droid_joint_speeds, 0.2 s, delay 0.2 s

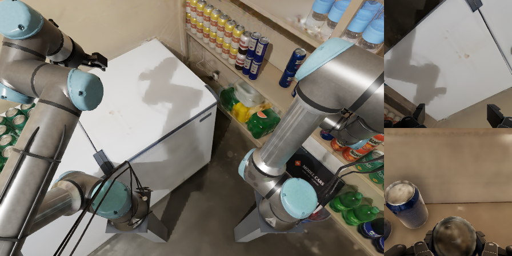R joints 43 -74 134 -185 -94 -174, 457 -623 119, 33 -46 -82, -82 -58 0, 60. L joints 73 -127 112 -103 -81 -15, 372 371 470, 50 2 -87, -1 100 1, 87. Camera -179 22 977, 52 2 -85, 0 -100 -2

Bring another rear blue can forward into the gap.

[0.00, -0.07, 0.14, -0.08, 0.00, 0.00, 0.78, 0.00, 0.00, 0.00, 0.00, 0.00, 0.00, 0.00]
